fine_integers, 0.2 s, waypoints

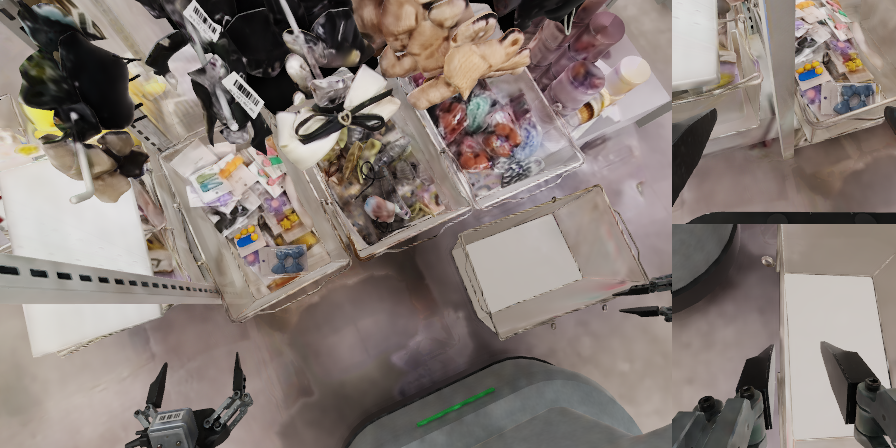R 74 -385 234, 15 55 -82, 99 -6 14, 32. L 307 336 388, 79 -21 -57, -27 -96 -2, 101. Camera 301 132 950, 19 -10 -98, -41 -91 1
7421,-38505,23366,-19527,-19222,-7480,3164,30718,33618,38760,26645,-3782,13935,10140

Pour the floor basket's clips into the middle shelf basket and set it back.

7135,-39065,23989,-19565,-19178,-7374,3192,30718,33618,38760,26645,-3782,13935,10140
